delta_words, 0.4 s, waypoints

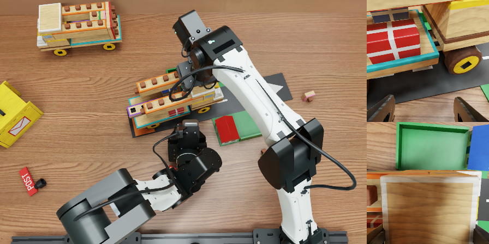R 42 736 387, -7 97 24, 95 -1 32, 63. L 12 835 276, -3 43 90, 100 0 3, 54. Camera 899, 0 94 34, 100 0 0

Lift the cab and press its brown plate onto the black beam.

R up 4 near 1 tipaway 0 close 41 L right 0 tipaway 0 open 1
